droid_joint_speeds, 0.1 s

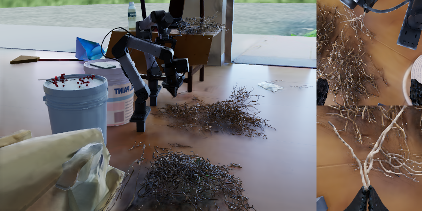R joints 0 62 44 -64 -20 -69, 180 -166 195, 13 34 -93, 94 -35 0, 5. L joints -53 58 80 -79 10 15, 107 31 384, 18 -53 -83, -95 -31 -1, 85. Camera 388 -2210 820, -14 94 -32, 99 14 -1

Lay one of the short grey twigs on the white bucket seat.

[0.54, -0.14, 0.26, -0.33, -0.10, 0.13, 1.00, 1.21, 0.21, -0.06, -0.15, 0.73, 1.14, 0.00]
